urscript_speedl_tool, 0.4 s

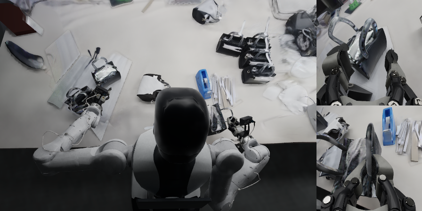R 420 1056 273, -38 32 87, 91 30 29, 6. L -352 1075 495, 22 20 95, 84 45 -29, 58. Camera 1327, 0 95 32, 100 0 0

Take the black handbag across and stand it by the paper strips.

speedl(in_tool([-0.073, 0.010, -0.006, -0.12, 0.06, 0.03]), a=5) # right
rq_move(255) # right
speedl(in_tool([-0.062, -0.031, 0.040, 0.09, -0.08, -0.02]), a=5) # left
rq_move(131) # left
